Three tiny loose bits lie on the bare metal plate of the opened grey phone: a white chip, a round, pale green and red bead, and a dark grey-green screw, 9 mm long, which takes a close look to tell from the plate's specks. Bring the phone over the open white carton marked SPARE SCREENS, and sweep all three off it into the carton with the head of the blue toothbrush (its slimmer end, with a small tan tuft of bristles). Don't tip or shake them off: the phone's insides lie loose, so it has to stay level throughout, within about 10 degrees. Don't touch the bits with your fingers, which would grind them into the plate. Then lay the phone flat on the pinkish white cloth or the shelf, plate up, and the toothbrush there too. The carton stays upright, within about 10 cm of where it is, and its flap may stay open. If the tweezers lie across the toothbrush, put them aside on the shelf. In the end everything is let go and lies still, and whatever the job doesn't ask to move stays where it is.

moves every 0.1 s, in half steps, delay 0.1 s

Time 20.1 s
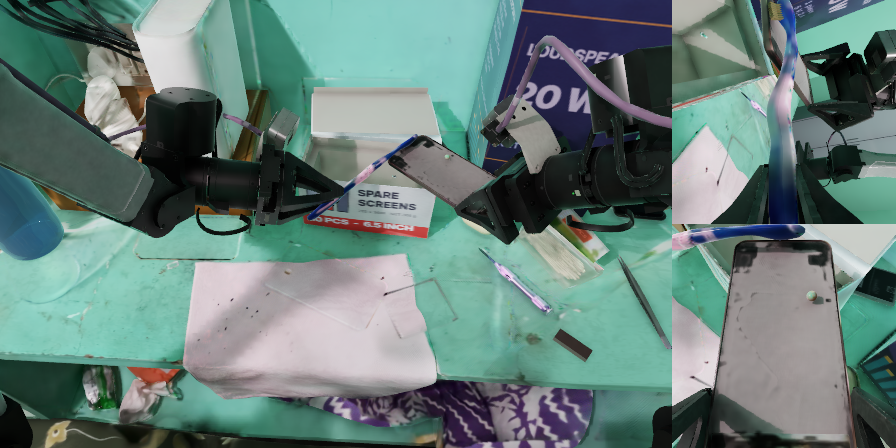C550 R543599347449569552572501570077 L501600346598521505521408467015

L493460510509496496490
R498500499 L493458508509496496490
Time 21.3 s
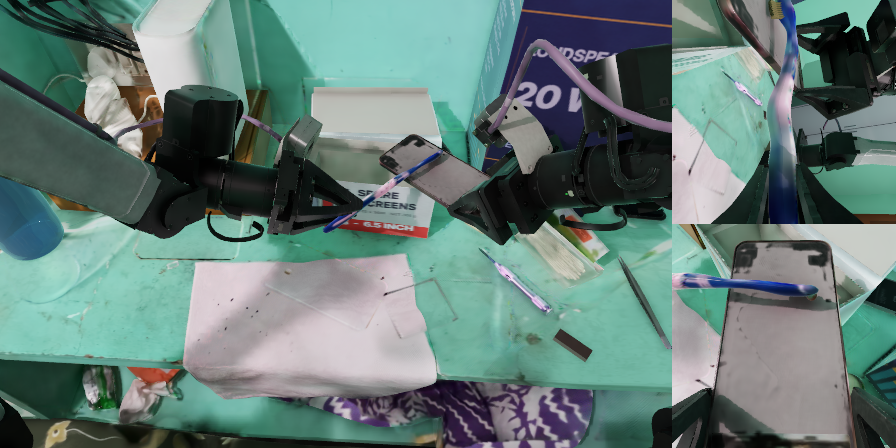C550 R541598347447568551569500572077 L507597337597524496522408468015

R491504491 L515488494502506501490
R493504492 L509492500500502500490
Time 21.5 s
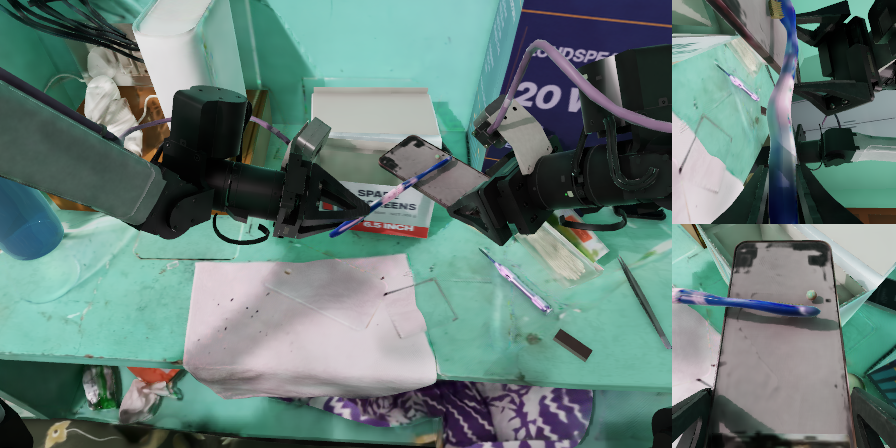C550 R540599347447568551569500573077 L508597336597524495521408468015

R495504493 L508496502499502502490
R497502494 L505500503
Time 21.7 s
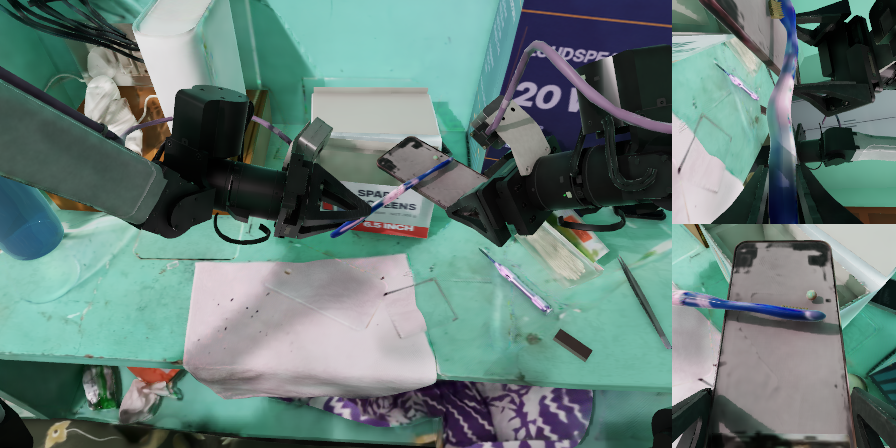C550 R540599346447568550569500573077 L508597336597524494521408468015

R498502495 L505502503
R497502496 L505502503
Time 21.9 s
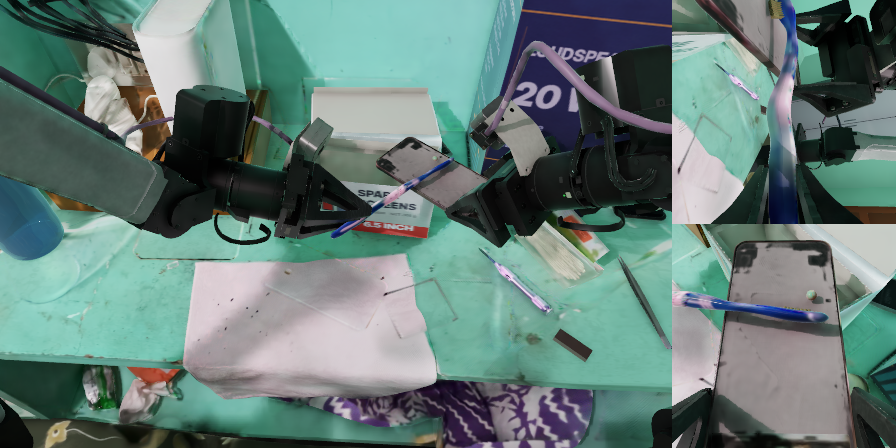C550 R540599346447568550568500573077 L508598336597525494522408468015

L505500503
L504498505
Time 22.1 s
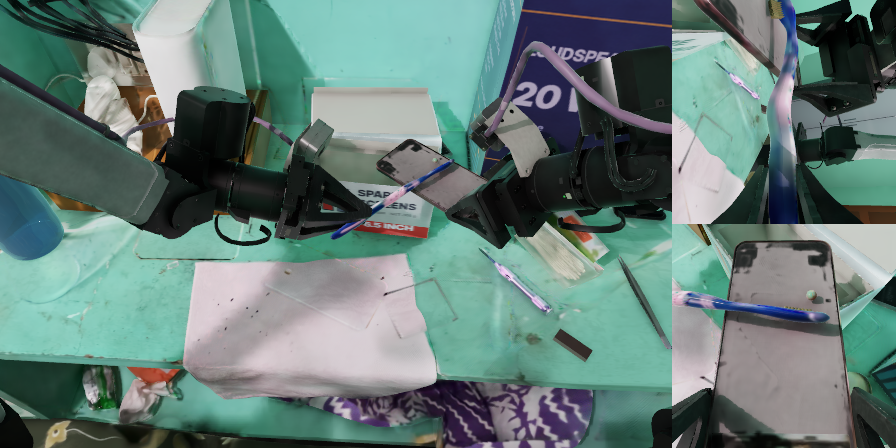C550 R540599346447569550568500573077 L508598336597525494521408468015

L504498505
L504498505
L505498503
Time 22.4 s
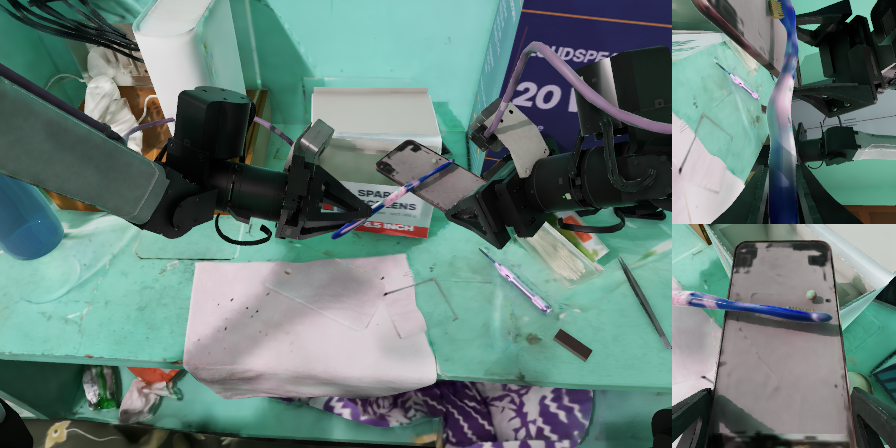C550 R540599346447569549568500573077 L509598337597525494521408468015

hold
hold
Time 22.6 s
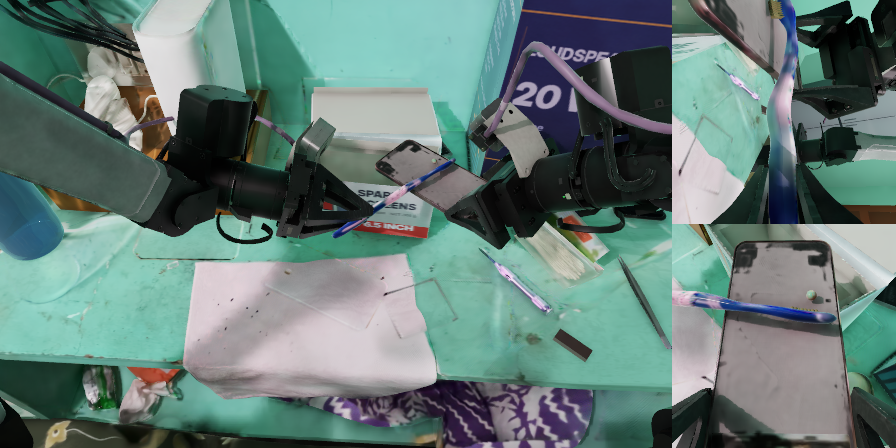C550 R539599346446568549568501573077 L509598337597525494522408468015

hold
hold
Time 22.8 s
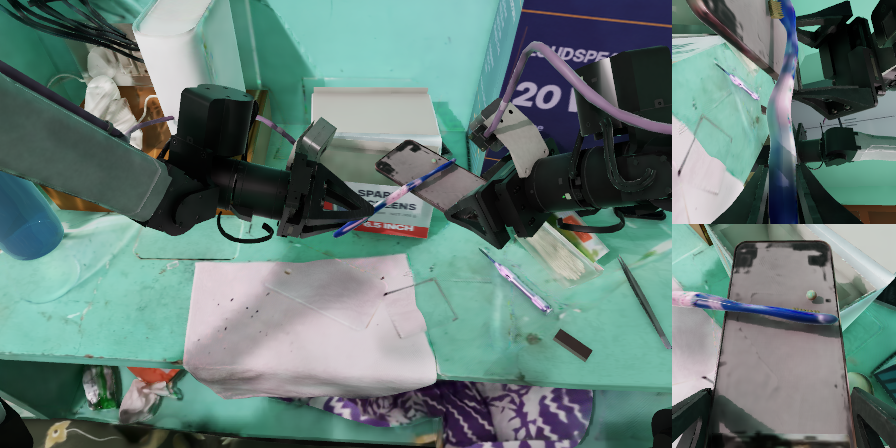C550 R539599346446568549568501573077 L509598337597525494522408468014

hold
L500502500497500501490
L500504500
L496504503
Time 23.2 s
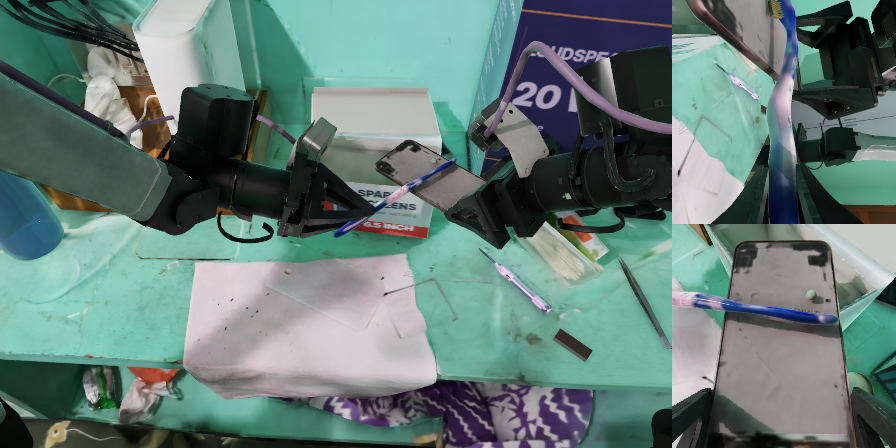C550 R539599346446568549568501573077 L509598337597525494522408468014

L492504507497498501490
L485504515497494501490
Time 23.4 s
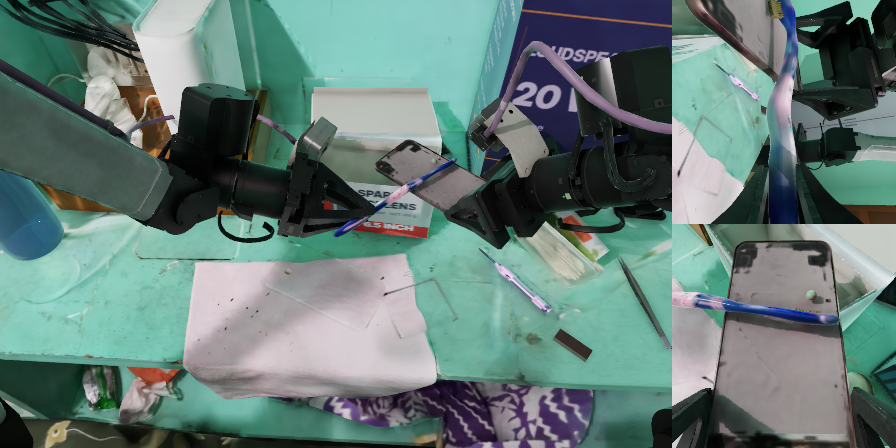C550 R539599346446568549568501573077 L509598337597525494522408468014

L481504519497492501490
L474504527497490501490
L470504534497488501490
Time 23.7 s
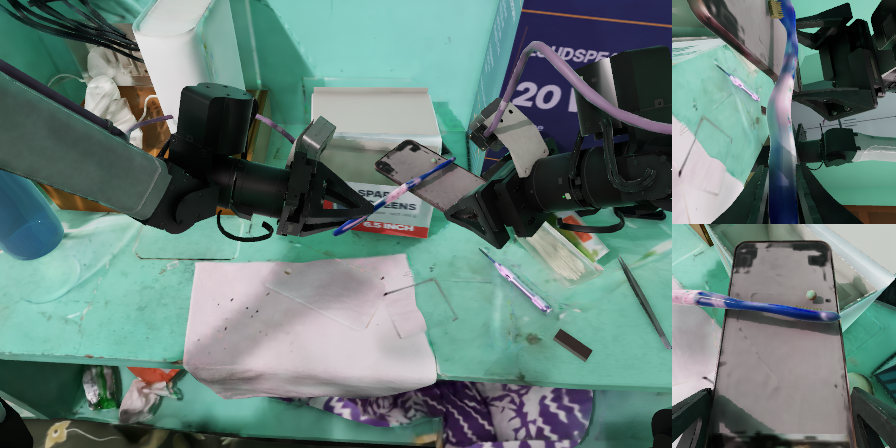C550 R539599346446568549568501573077 L508598338597525495522408468014

L470504534497488501490
L470504534499488502490
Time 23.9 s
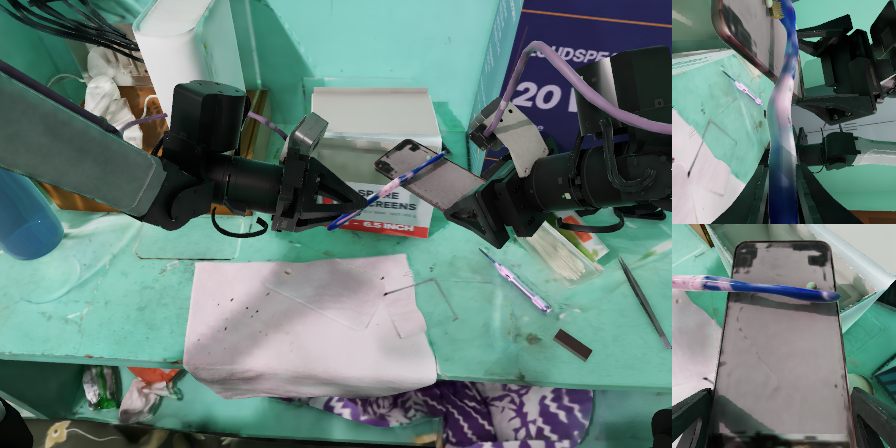C550 R539599346446568549568501573077 L506598340597525497523408469014

L469506533499486502490
R503502499 L469506533497486501490
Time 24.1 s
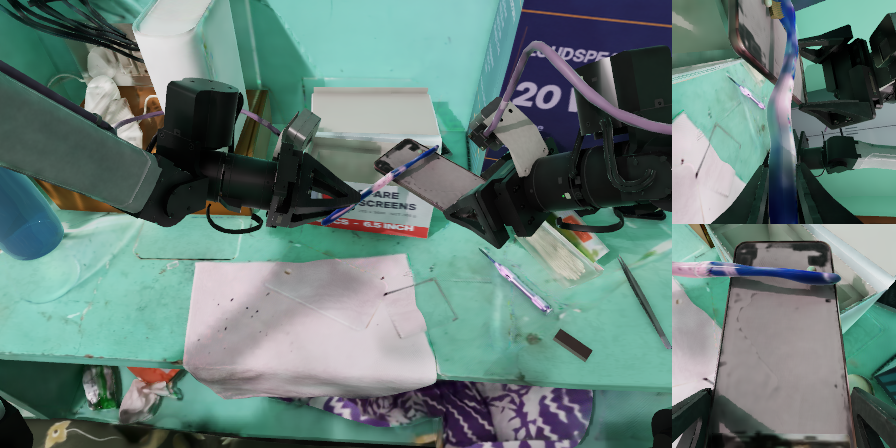C550 R539599346446568549568501573077 L504598342597525499523408469014

L469506533497486501490
R503502499 L469506531497488501490
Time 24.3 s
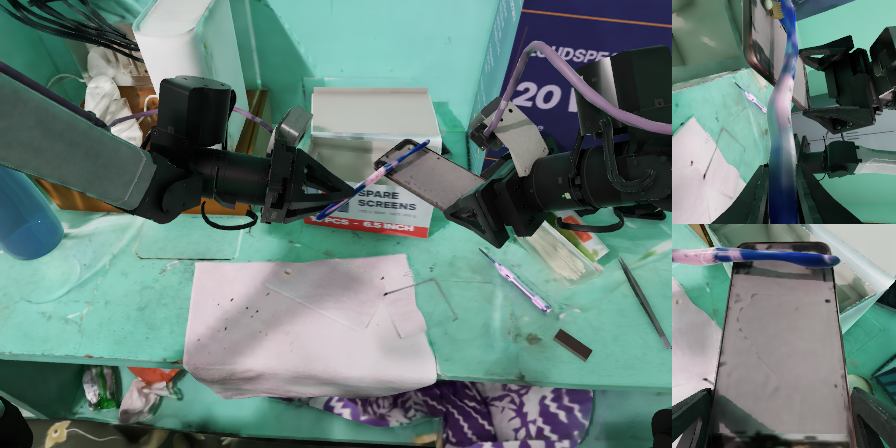C550 R539599346446568550568501573077 L502598345597525502524408470014

R503502499 L472502526499488502490
R503502499 L477500522500490500490
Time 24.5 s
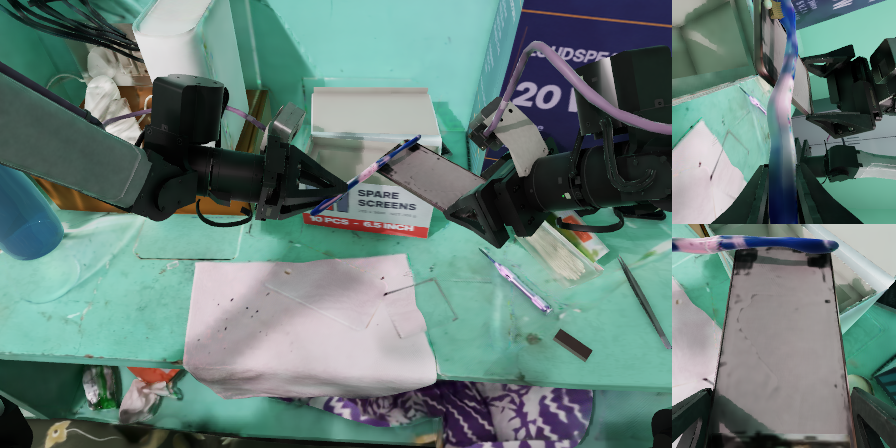C550 R539599346446568549568501573077 L501598346597525504525408471014

L483490516503492499490
L485478510505494498490
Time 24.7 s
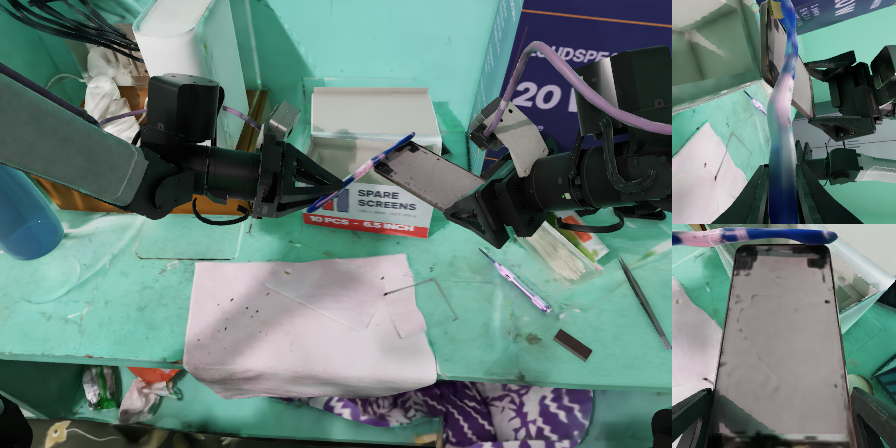C550 R539599346446568549568501573077 L500598347597525506526407472014

L489468508509496496490
R503504499 L491456504513498493490
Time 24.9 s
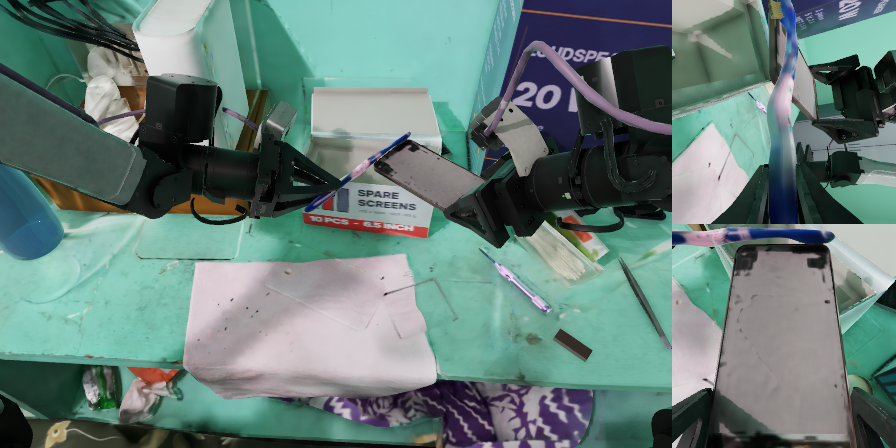C550 R539599346446568550568501573077 L499599348596526507527407474014

R503504499 L494452503515498492490
R503504499 L493452505515498492490
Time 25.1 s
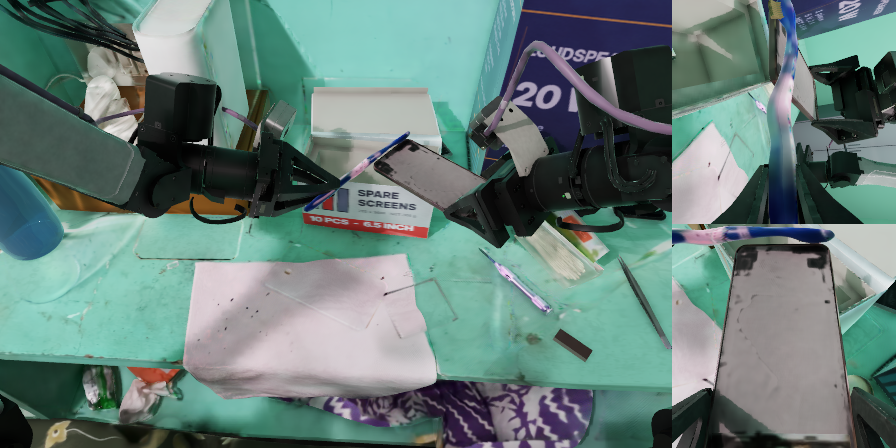C550 R539599346446568550568501573077 L499597348596526507527408473014

R501504498 L493462505513498493490
R501504498 L494468503512500495490
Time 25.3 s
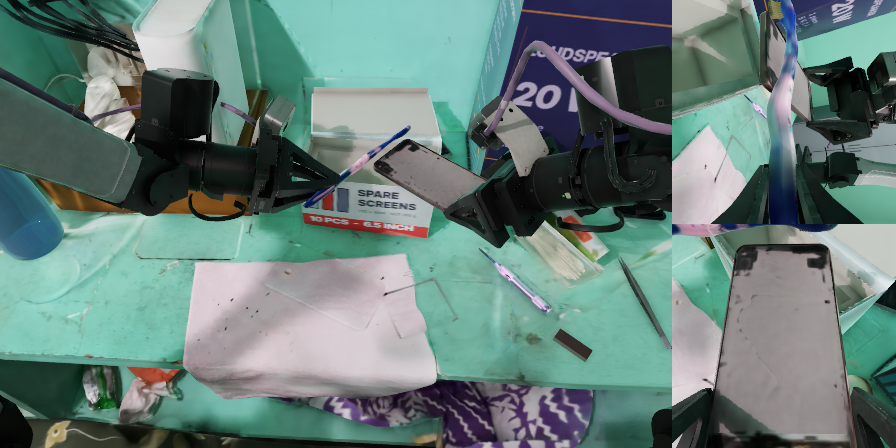C550 R539599346446568550568501573077 L499596348596525507526408472014

R501504498 L494468503512500495490
R503504499 L494468503512500495490
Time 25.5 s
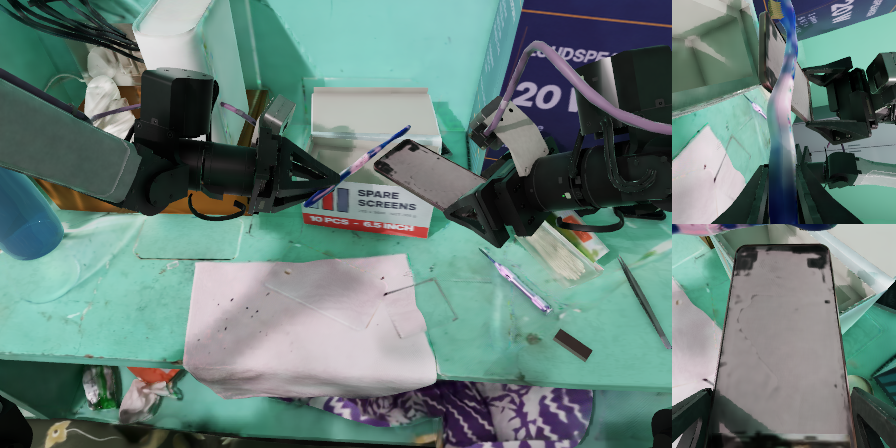C550 R539599346446568550568501573077 L499596348596526507527408473014

L493468505513500493490
L494470503512500495490
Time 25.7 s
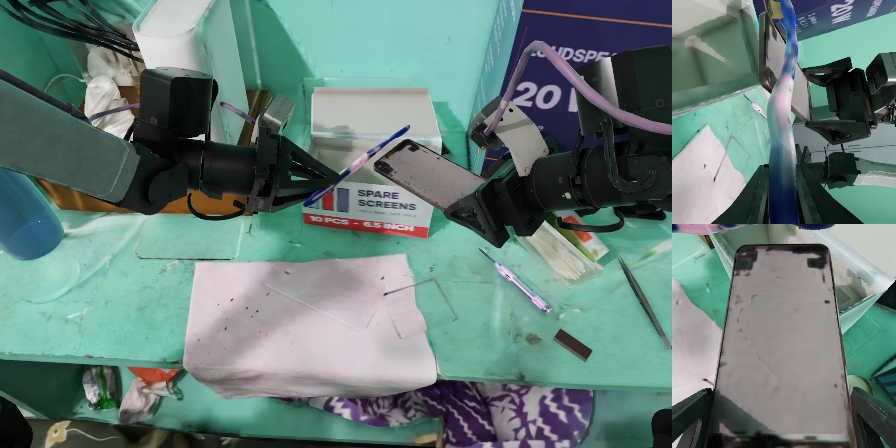C550 R539599346446568550568501573077 L499595348597525508526408471014

R501504498 L497480501509500496490
L501490498506502497490
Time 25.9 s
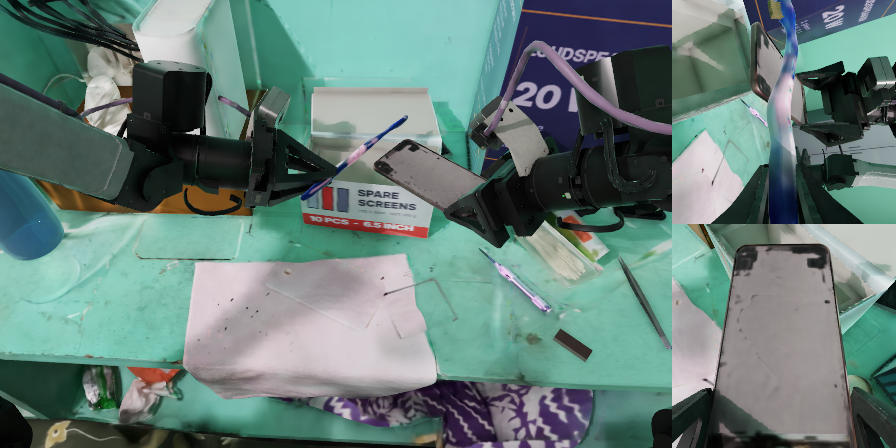C550 R539599346446568550568501573077 L498593349597524509525408469014

L501496498
hold
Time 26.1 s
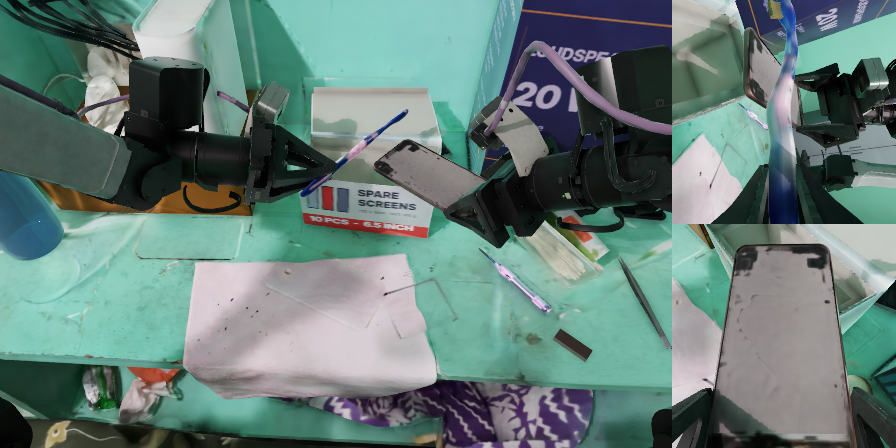C550 R539599346446568550568501573077 L498592349597523510525409468015

L500504496
L500504496
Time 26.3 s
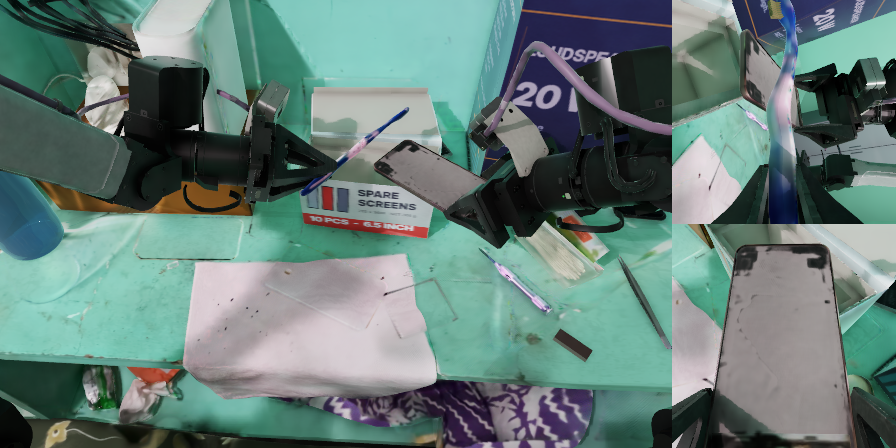C550 R539599346446568550568501573077 L499592349597522509524409467015

L499506497
L499506497
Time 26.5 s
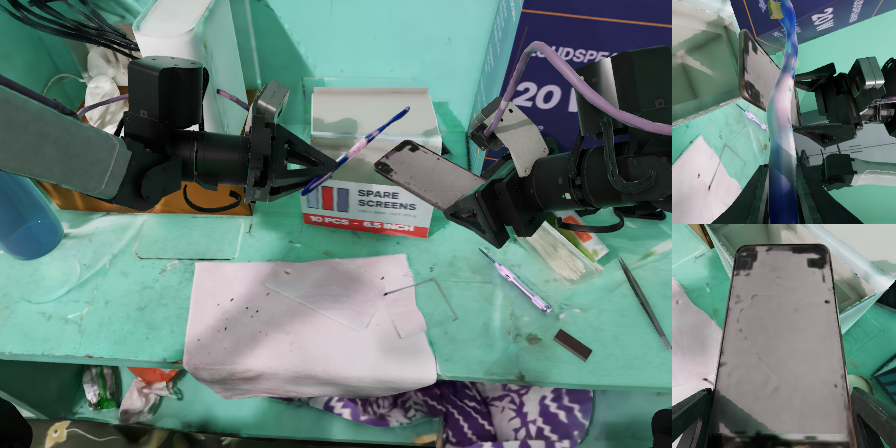C550 R539599346446568550568501573077 L498592349597522509524409467015

L499506497
L500506500
hold
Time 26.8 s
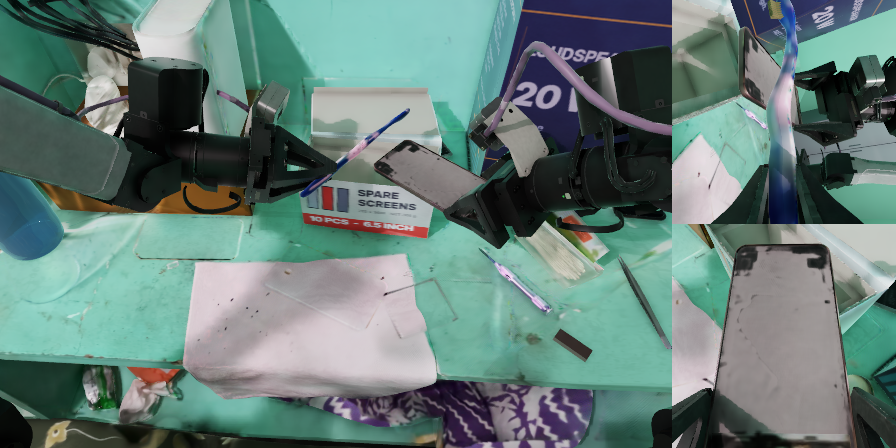C550 R539599346446568550568501573077 L498592348597522509524409467015

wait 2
L496502495503498504490
L491502488505498507490
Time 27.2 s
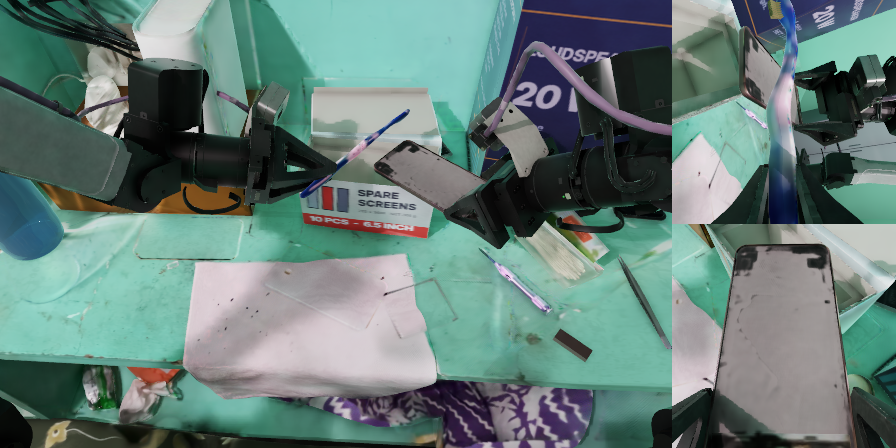C550 R539599346446568549568501573077 L498592348597522509524409467015

L476510469511494522490
L459514453518490535490
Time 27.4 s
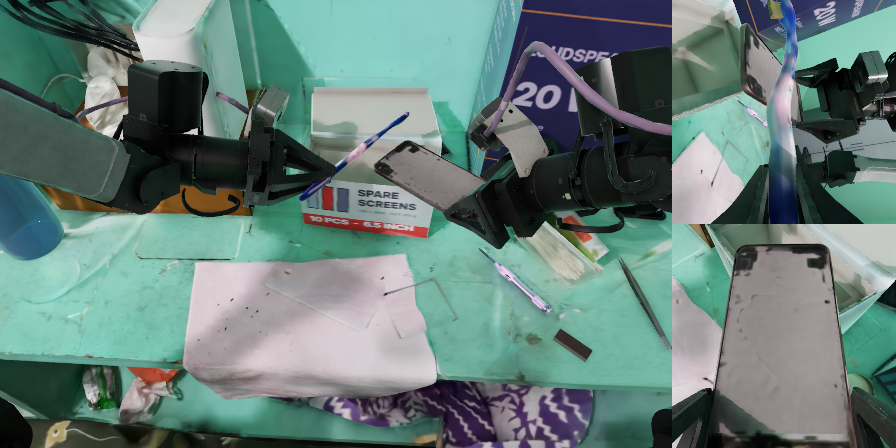C550 R539599346446568549568501573077 L497593347597525509526410465015

R496496495500498500490 L439520433530488550490
R491490491500496500490 L420536421534486564490
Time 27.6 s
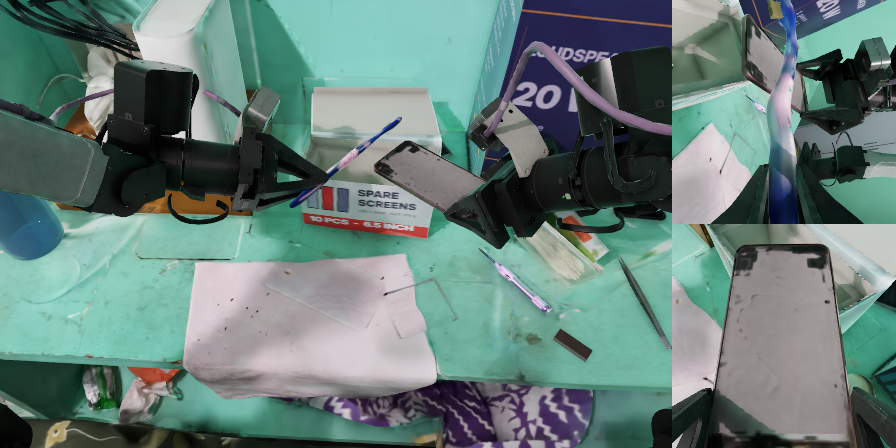C550 R539599345446568549568501573077 L493591342594531514534416459015

R473484474502490501490 L401552422536490567490
R456478460504486502490 L389562428534494568490
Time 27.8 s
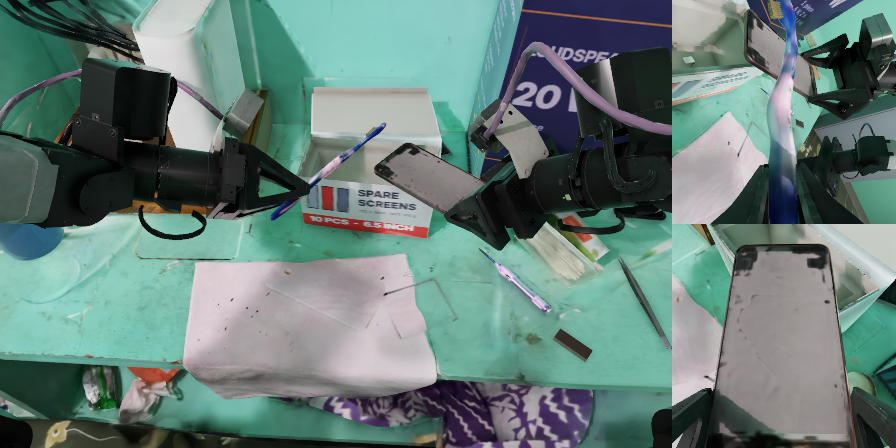C550 R539599344446569548567501574077 L487591336589541521546427450015

R434480446506482506490 L373572449533496565490
R426488439508484507490 L357574466530498562490
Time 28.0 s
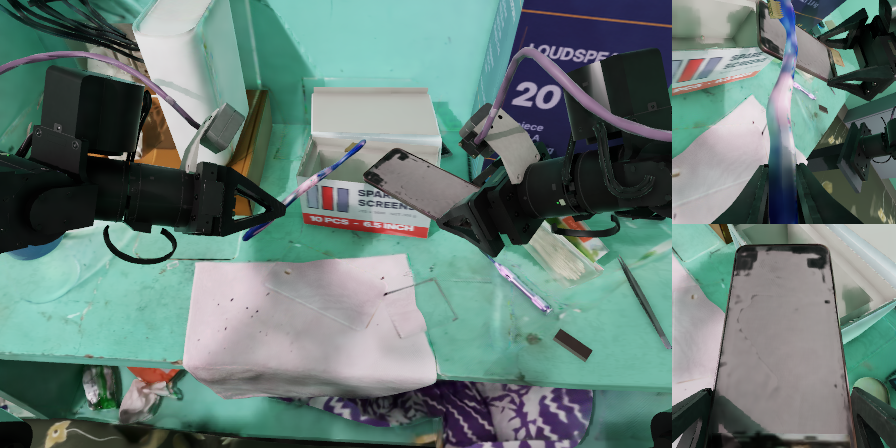C550 R533598340442568545562500579077 L479593332582550528556440443014

R426506444509486509490 L349572477532498558490
R428510457512490511490 L349568477533500557490
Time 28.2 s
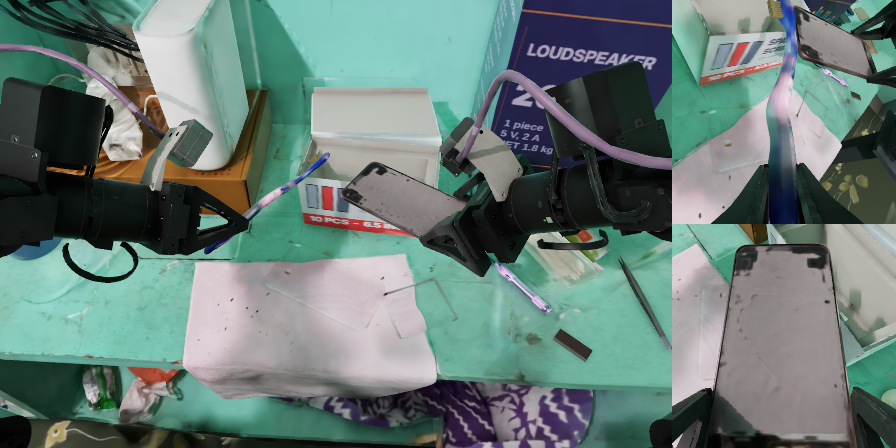C550 R527600333439568540556500583077 L467597332574557536565453440014

R440520477515494515490 L357564479532500554490
R446524491517496516490 L365560484531502551490
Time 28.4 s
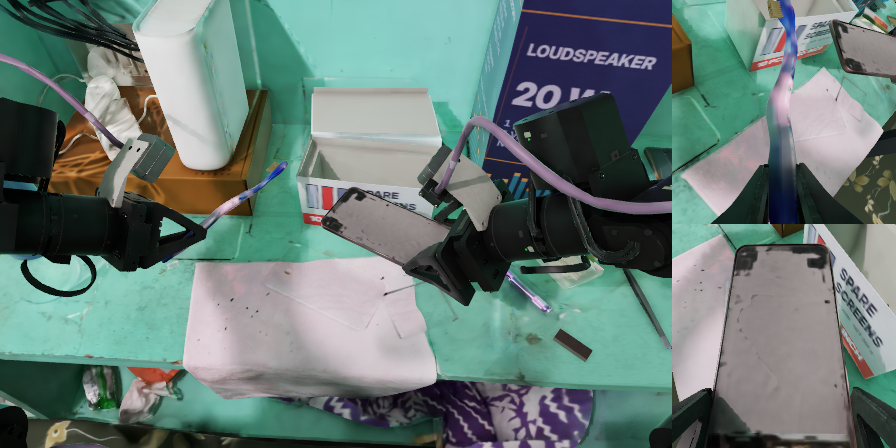C550 R522604328437568538552500586077 L454601332565562545573468439015

R459538505517500516490 L385560490528502545490
R463546510517500516490 L402562497526502541490
